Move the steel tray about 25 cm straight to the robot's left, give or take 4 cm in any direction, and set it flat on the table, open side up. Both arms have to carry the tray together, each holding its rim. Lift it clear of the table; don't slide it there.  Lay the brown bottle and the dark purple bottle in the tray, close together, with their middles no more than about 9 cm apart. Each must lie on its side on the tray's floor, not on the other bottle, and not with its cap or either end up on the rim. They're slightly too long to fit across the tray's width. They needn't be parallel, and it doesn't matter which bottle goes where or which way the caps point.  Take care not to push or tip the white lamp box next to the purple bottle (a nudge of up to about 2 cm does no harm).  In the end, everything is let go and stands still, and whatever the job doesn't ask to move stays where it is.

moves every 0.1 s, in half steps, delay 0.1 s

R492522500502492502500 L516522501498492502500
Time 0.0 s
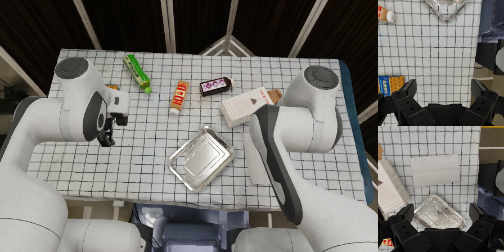C567 R563704328498600500495499400085e557621210 L439705334501600498497498400085e433620217

R484544501502484506500 L532544505494482502500
R468586499504468510488 L562586507490468506488
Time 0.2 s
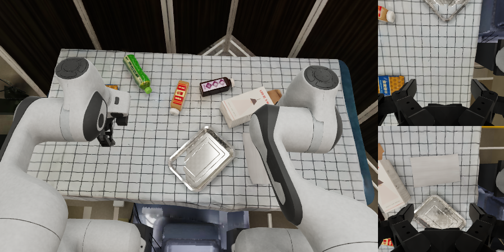C567 R563704328498600500496500400085e557621210 L439705334501600497498497400085e433620218

R452622496505458514488 L589620512486456507488
R440646495507450520483 L605646513482450509483
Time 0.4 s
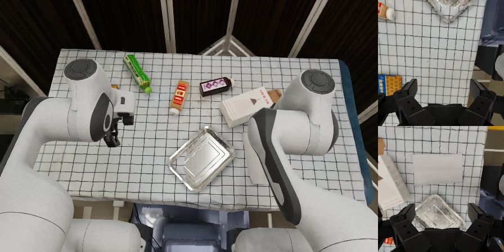C567 R561709329497600502504502400077e558620211 L443710335500600496506496400078e434619221

R436658493507448522491 L611658513480446507491
R438658493507446522485 L611660515480444507484
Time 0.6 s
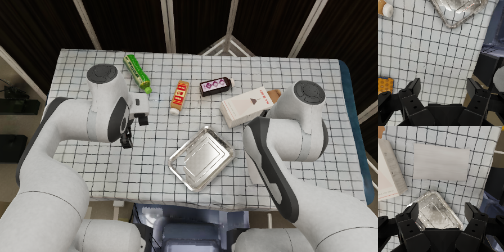C567 R557719329493600503516504401068e561619213 L450719335498600493518493402069e436616228

R438658493505446520492 L611658517480442507492
R440656493505446520486 L613656519478442507485
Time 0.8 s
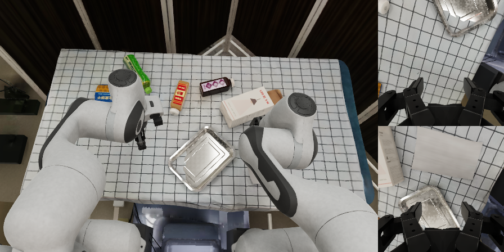C567 R553730329487599504530508405059e564617219 L458730336497599488532490406060e438614238

R440656495505444518492 L617654521478442507492
R446650496505448516487 L617648525478444505486
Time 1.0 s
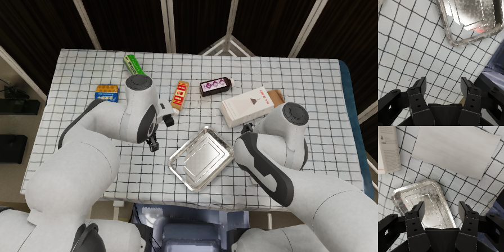C567 R548741328481598504542512410051e566615228 L465741336496599484545487411052e440613250

R454646498505450514493 L613646525480444505493
R470620499502462508491 L591622522484456505492
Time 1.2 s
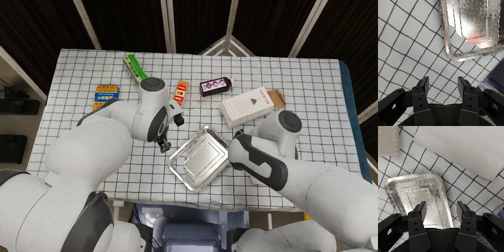C567 R543751328475597504553517417045e567613239 L472750337497598479557484419043e442613264

R484596503502470502500 L571598519486466505500
R496560510502480498500 L545562516492478502500
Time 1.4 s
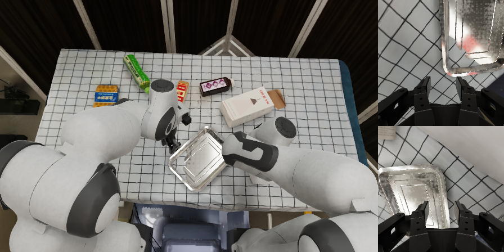C567 R540759326471596502560520422040e565613251 L479759337499597475565482426040e443616275

R501532514502488498500 L527534515496486502500
R503516514502494498500 L515516511500492502500
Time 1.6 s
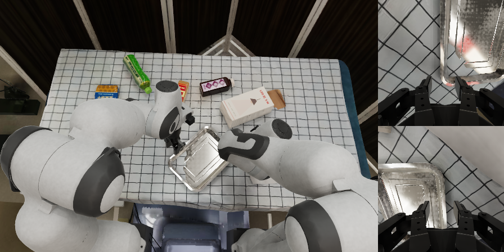C567 R539763326471596501564520425039e562613257 L482763338500596472569480430038e444618282

R502508510 L508508508
R502504506 L506506504
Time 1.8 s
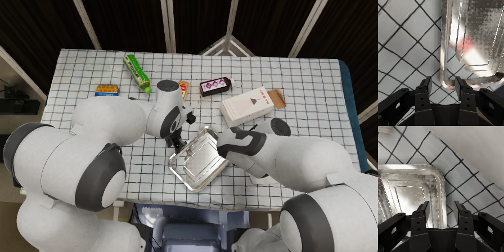C567 R539764327472596500565519426039e561613259 L483764339500596472570480432038e444619283

R502506502 L506508502
R502506502 L506508502
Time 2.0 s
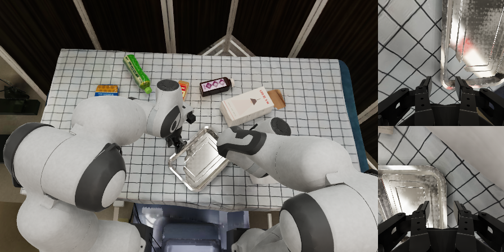C567 R540764328472596501565520427039e561613259 L483764339500596472570480432038e444619283

R502506502 L506508502
R500506502 L506508502
R500506502 L506508502
R500506500 L506508502
R500506500 L506508502
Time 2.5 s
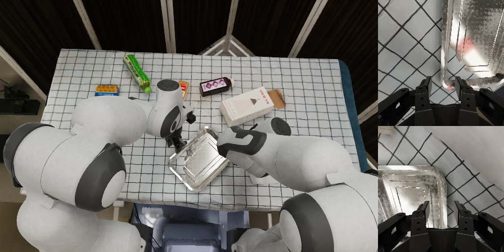C567 R540764328472596501565520427039e561613259 L483764339500596472571480432038e444619283

R500506500 L504508502
R500506500 L502506500
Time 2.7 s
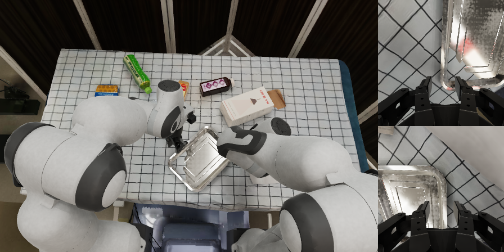C567 R540764328472596501565520427039e561613259 L483764339499596472571481432038e444619284

R500506500 L502504500
R502506500 L500502500
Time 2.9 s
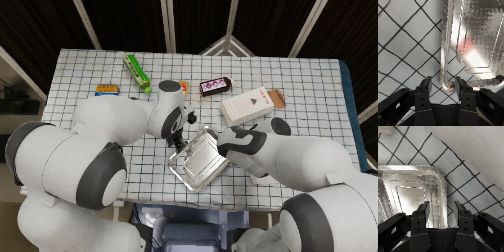C567 R539764328471596501565520427039e561613260 L483765339499596472571481432038e444619284

R502506500
R502504502
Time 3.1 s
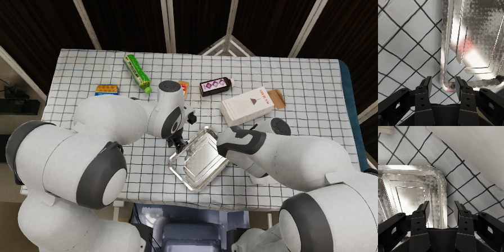C567 R539764328472596501565520427039e561613260 L483765339500596472571481432038e444619284

hold
hold
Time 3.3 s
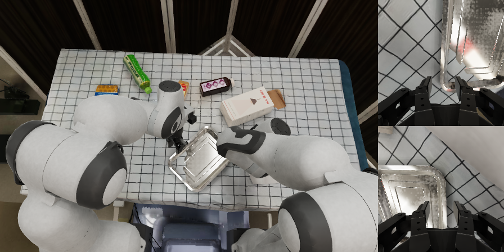C567 R540765328472596501565520427039e560613260 L483765339500596472571481432038e444619284

hold
hold
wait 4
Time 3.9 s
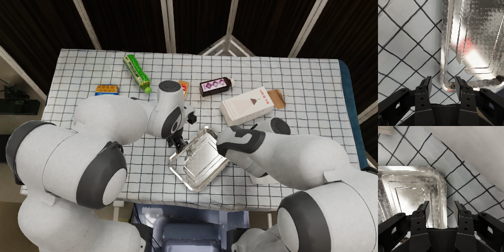C567 R540765328472596501565520427039e560613261 L483765339500596472571481432038e444619284

hold
R496522496 L502520494
R492542494 L503542486
R488558495 L503558480
